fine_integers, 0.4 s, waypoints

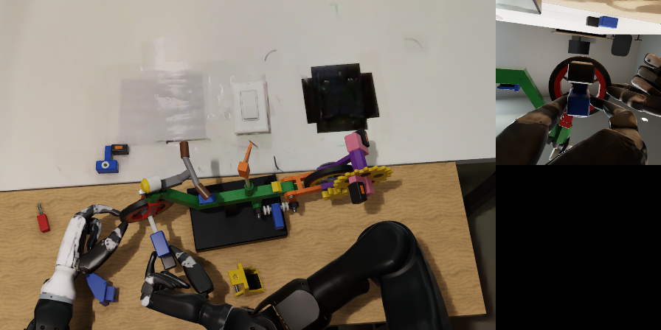R 382 127 113, 97 22 -12, -23 97 -11, 22, tips 15 89 169, 14 129 188, 6 91 124, -8 97 116, -31 110 118. L 442 190 123, 33 -94 -1, 94 33 3, 11, tips -11 102 161, -12 140 168, -3 110 116, 11 112 111, 35 114 109. Camera 139 15 1118, 35 -4 -94, -12 -99 0
38153,12663,11317,-2809,16698,799,2158,1469,8929,16852,1355,12872,18832,619,9141,12390,-849,9691,11633,-3051,11033,11831,44244,18969,12311,9821,13445,-9255,1098,-1106,10163,16132,-1210,13982,16771,-329,11042,11571,1091,11213,11106,3451,11363,10928

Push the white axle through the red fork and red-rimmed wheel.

38143,12659,11246,-2774,16721,806,0,1472,8907,16862,1355,12872,18832,619,9142,12389,-849,9691,11632,-3051,11033,11831,44110,18897,12422,9858,13361,-9214,3478,-1179,9671,16281,-1218,14648,16954,-329,11042,11570,1091,11213,11106,3451,11363,10928
